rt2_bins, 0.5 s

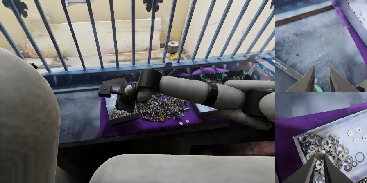R 415 144 82, 18 47 -87, 98 -5 18, 13. L 420 428 134, 51 -37 -78, -28 -93 25, 21. Base. Camera 62 61 549, 69 1 -72, 2 -100 1

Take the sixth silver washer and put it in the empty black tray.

0 134 178 130 148 120 133 233 128 101 128 93 120 139 198 128 128 128
